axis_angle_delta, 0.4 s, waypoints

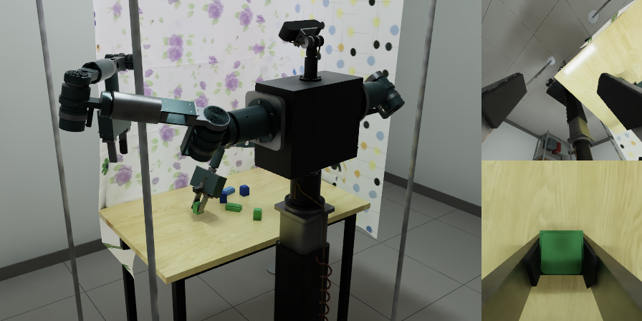R 469 111 47, 0 47 -88, 100 1 1, 31. L 339 491 396, -2 0 -100, 67 -74 -2, 80. Camera -1036 1144 911, 72 -60 -34, -64 -77 0

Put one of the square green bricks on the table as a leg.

right position: 0.2 -0.4 -2.5; rotation: 0.88 0.01 0.48 0.7; gripper: 0.0
left position: 0.0 0.0 0.0
